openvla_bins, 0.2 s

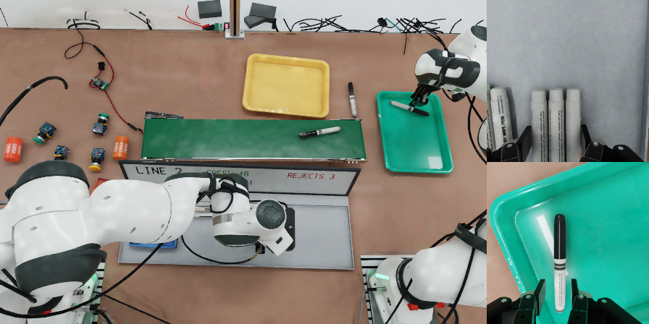R 640 -233 1195, -3 35 94, -37 87 -34, 34. L 50 240 1057, -3 35 94, -4 94 -35, 58. Camera 1092, 3 -34 -94

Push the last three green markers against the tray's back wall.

128 128 128 128 128 128 97 128 125 121 128 128 128 168
